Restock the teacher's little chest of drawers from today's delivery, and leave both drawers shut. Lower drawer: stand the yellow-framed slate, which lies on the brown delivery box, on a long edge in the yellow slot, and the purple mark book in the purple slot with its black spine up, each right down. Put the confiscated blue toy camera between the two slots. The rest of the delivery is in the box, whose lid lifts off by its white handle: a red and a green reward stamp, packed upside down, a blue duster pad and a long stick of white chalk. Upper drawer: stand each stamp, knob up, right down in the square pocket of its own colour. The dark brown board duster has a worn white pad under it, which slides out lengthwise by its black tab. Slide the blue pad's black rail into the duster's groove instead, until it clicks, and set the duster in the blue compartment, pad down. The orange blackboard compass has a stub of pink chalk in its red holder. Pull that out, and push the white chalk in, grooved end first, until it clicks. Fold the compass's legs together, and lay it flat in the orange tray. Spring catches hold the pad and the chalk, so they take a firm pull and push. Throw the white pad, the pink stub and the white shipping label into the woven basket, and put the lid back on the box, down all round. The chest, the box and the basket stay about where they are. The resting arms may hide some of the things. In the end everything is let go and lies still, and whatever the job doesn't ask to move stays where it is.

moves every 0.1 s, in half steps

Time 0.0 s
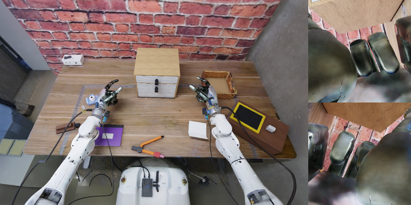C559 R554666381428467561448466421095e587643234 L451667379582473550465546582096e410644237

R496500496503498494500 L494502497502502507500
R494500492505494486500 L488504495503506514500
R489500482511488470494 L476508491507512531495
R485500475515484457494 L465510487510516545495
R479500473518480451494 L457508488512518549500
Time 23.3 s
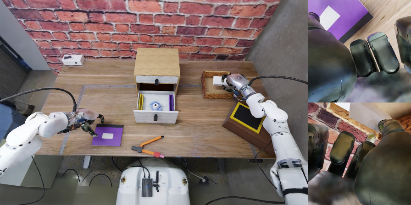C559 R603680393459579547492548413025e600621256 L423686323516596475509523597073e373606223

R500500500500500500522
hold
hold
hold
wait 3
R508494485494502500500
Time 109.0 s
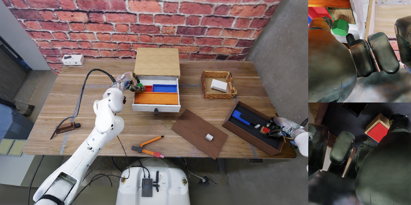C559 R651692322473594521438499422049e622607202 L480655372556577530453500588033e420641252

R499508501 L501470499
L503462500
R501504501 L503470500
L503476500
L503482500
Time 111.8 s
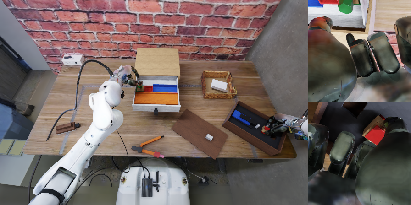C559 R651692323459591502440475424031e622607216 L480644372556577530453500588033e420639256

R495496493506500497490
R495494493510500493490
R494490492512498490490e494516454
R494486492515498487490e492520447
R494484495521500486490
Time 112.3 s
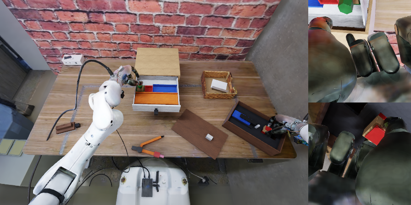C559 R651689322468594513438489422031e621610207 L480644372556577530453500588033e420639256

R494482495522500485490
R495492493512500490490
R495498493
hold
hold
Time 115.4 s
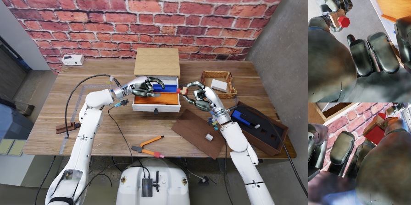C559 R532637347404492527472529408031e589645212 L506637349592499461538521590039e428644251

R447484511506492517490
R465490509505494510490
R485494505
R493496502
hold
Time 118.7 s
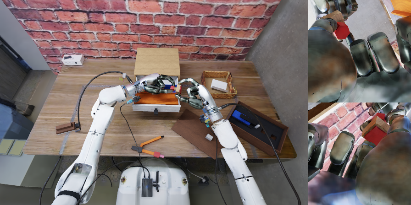C559 R526635348404485523473530408049e585647216 L519636352592499460539520590020e434642256

hold
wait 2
R517504496
R534504493
R562508492501500493500 L496502502506502505490
R579510491501500484500 L493502505510504512490
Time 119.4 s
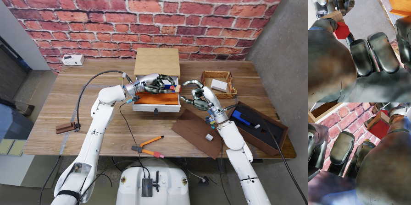C559 R533636346403488522475531408049e589645216 L518636352592503460539519590020e433641257

R578504506503498464500 L488502508521508525490
R566496517503494449500 L484502512531510534490
R563482526505492442496 L479500516536512541490
R561478526506492440500 L479500514537514542490
R559480524506494440500 L479500514537516542490
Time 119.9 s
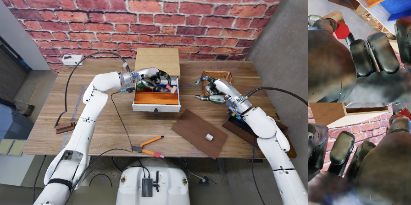C559 R549637349407533517497539408048e605633221 L513638355580543458543507590020e427633266

R556480524503494440500 L479502516537516542490
R556480524502496442495 L479502516537516542490
R558478523503496440495 L478500515539516541490
R555480520502496442500 L478500515539518541490
R552480520503496443500 L479500514537518542490
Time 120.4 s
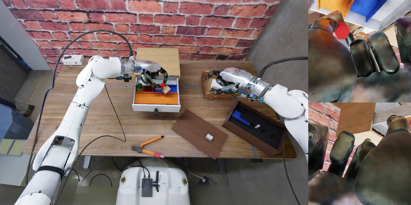C559 R564635354436575513521534408043e616617229 L507640360552580470554496584020e422623274

R542482517504496452500 L479502514537520542490
R535484513501498460500e521448522 L479502514539520541490e480452528
R522490509500500473500 L478502515536520541490e480454525
R513492507501500484500 L477504514536522541490
R504496501501498493500 L478502515536524541490
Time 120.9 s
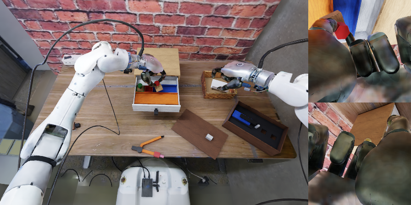C559 R570633357457589513530528409043e620607233 L501641364515599494570494571020e418613280

R501496501 L477500517536524541490
L478498515536524541490
L478498515534524540490
R501496501 L478498515534524540490
R501496501 L477498517533526541490
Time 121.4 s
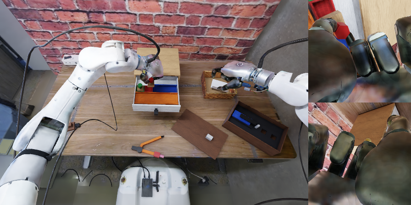C559 R570633357458590513531528409043e620607233 L494641369481594526584502554020e417606283

L486514509524520530490
L490530505515512519490
L494538497505506510490
L498536493
L501520496
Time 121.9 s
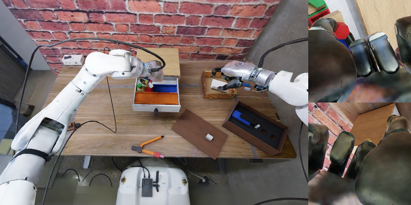C559 R570633357458590513531528409043e620607233 L492646371472589537587507548020e416606283

L497512497
L499506499
L499506499
L499506499
L499504499
L499504499
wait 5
L499510499503500500490
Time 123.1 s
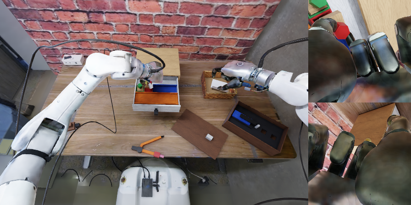C559 R570633357458590513531528409043e620607233 L492648371472588537587508548020e416607283

L500522497
L501528496503498500490
L501526496504498501490
L504516493
L508506491
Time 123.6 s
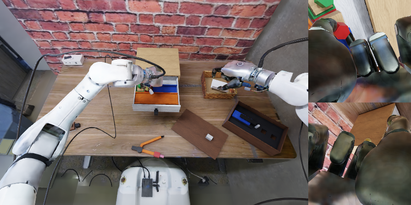C559 R570633357458590513531528409043e620607233 L492653370471587539587507549020e415610281

L508502491
L510498493
L504500498490500488490
L500504503479500478490
L495506509473500476490
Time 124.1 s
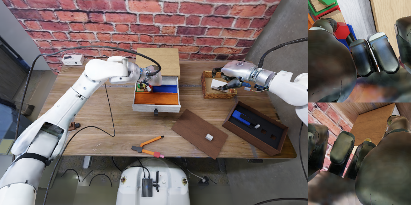C559 R570633357458590513531528409043e620607233 L492654369479593531587503549020e415609281

L495506509473500476490
L495506509481500482490
L495508509488500489490
L496506507493500493490
L497500506
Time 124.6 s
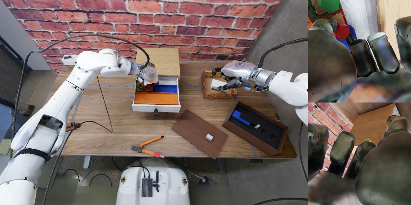C559 R570633357458590513531528409043e620607233 L491656371491598518587499548020e416605284

hold
hold
hold
L501498501500500500520
L501498501500500500520
L500498500500500500514
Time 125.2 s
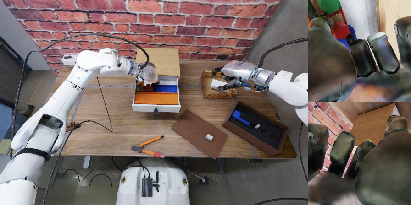C559 R570633357458590513531528409043e620607233 L491656371491598517587499549033e417605284

hold
hold
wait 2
L500482500
L500466500
L486444498501498496500
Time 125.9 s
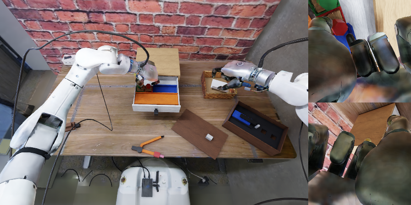C559 R570633357458590513531528409043e620607233 L491652370492598517587499548033e415605283

L471432493500494492500
L420460478495484482500
L381496464493476472500
L352534457489470474500
L359544452488468475500
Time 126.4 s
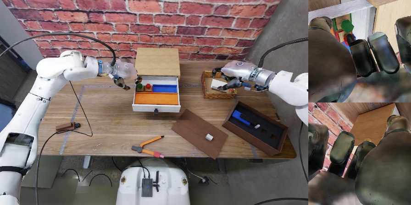C559 R570633357458590513531528409043e620607233 L468646363509599512577485562033e397609269

L366552451488468478500
L368560449486468479500
L369566451485466481500
L369568451484466482500
L369568448484466482505
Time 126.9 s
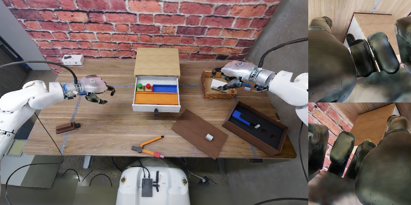C559 R570633357458590513531528409043e620607233 L438658352527596506553480583034e381612243

L369568448485464481505e458478407
L367570446484462482500e466476412
L367572444484462485500
L369570442485460484500
L370568441485460484500
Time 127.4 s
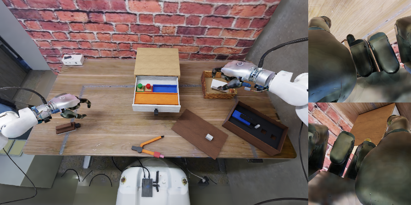C559 R570633357458590513531528409043e620607233 L407672340542591507520484597037e374608223

L370566438487458485500
L370562438489456485500e504520428
L375558435491456486505e508524429
L377554436491456486505
L394542447493462490500
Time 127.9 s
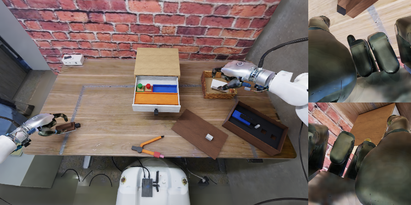C559 R570633357458590513531528409043e620607233 L378685326549586516483492598041e375611208

L412536454493466493500
L442522469497478494500
L462514479497486497500
L481506491500494500500
L493502496
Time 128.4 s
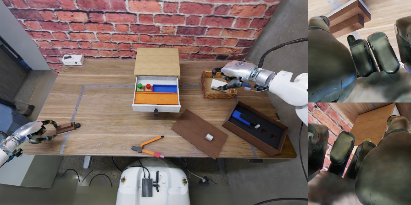C559 R570633357458590513531528409043e620607233 L367689321549585521469495595041e376613202

hold
hold
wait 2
L505512521
L510520542
L513520548
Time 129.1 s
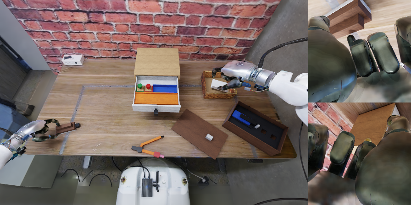C559 R570633357458590513531528409043e620607233 L368692325549585521469495595041e376615206

L507508531
L507510522
L507514522500502500500
L509516522
L508512518
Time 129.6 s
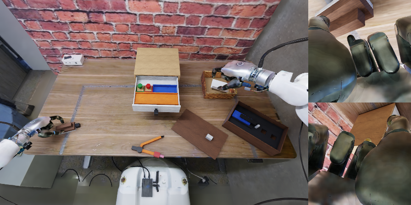C559 R570633357458590513531528409043e620607233 L370695330549585520469495595041e377617212

L508510512
L507512507
L507512504
L507514504
L506512505
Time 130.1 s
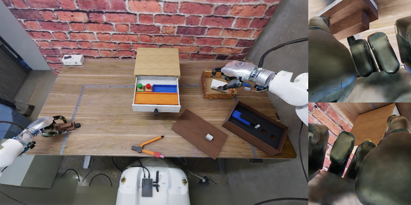C559 R570633357458590513531528409043e620607233 L372698331549585520470495595041e378619214

L504508504500500500460
L501502501500500500460
L499502501500498500486
L499502501500498500487
L500500500500500500487
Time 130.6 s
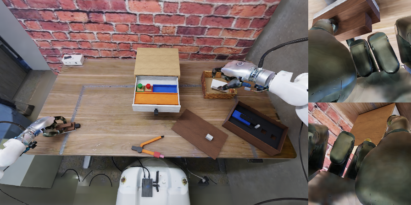C559 R570633357458590513531528409043e620607234 L373699332549585521469494595017e379619214

hold
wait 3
R483500501 L499484499
R465500500497500500500 L499468499
R418502498 L512438508503500500490
R384500499 L526416513507500501490
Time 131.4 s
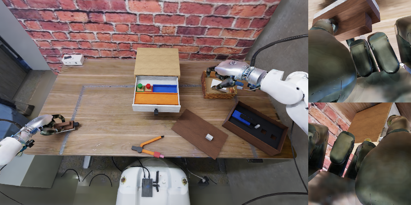C559 R561633358458590513530527409043e618609236 L374691332549584522469494595017e378617210

R377500496 L569420525519502503490
R389502496 L603436532527502503490
R422502496 L625444533527500500490
R446502497501498501500 L625442533526498502490
R476500500 L625434536526496502490
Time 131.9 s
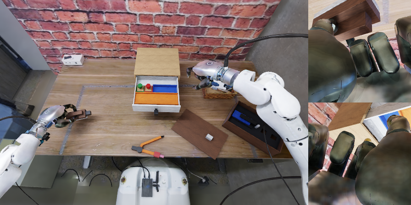C559 R542633357458590513531528409043e613615242 L398676341545580540468473591017e380620201

R489502498 L629434534524496500490
L627434533521496500490
L629428534520496499490
L629424534518496498490
L630424533517496496490
